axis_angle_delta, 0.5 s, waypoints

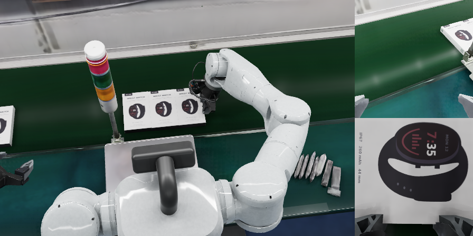R 519 -186 23, 4 20 -98, 100 0 4, 42. L 254 401 258, 74 -33 -59, -41 -91 -1, 79. Camera -307 17 1288, 53 -7 -85, -12 -99 0

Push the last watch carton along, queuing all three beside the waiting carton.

right position: 0.0 3.4 0.0; rotation: 0.95 -0.25 0.20 0.4; gripper: 4.3
left gripper: 7.9
